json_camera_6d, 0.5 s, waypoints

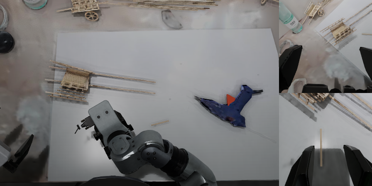R -83 62 826, -34 -39 86, 87 -49 12, 38. L -257 67 681, 42 -67 61, 68 68 28, 81. Camera 876, 5 -16 -99
{"right": {"position": [-0.083, 0.062, 0.826], "rotation": [-0.368, -0.781, -0.504, 0.866, -0.486, 0.119], "gripper": 0.038}, "left": {"position": [-0.257, 0.067, 0.681], "rotation": [0.604, -0.298, -0.739, 0.677, 0.681, 0.279], "gripper": 0.081}}

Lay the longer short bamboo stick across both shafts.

{"right": {"position": [-0.087, 0.063, 0.824], "rotation": [-0.373, -0.772, -0.515, 0.860, -0.495, 0.120], "gripper": 0.038}, "left": {"position": [-0.257, 0.067, 0.681], "rotation": [0.605, -0.297, -0.739, 0.676, 0.681, 0.281], "gripper": 0.082}}
